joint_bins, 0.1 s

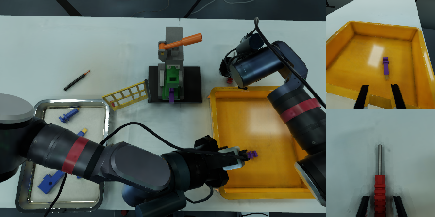R joints -45 -25 19 -68 -12 60 -48, 468 -244 19, 42 -11 -90, -26 -97 0, 33. L joints -61 30 -98 -109 -28 36 18, 156 -156 116, 22 -84 -50, -97 -26 0, 31. Camera 139 14 612, 29 0 -96, 1 -100 1

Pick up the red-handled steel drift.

127 128 128 131 128 127 128 171 128 128 128 128 128 128 128 171
